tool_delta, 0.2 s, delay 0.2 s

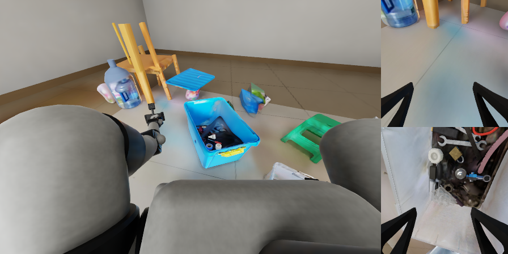R 572 572 79, -8 98 -20, 50 22 84, 81. L -283 545 657, -24 47 85, 96 0 27, 89. Base. Camera 751, -1 71 70, 100 1 0

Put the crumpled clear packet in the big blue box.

R467496526496497503501 B500500500
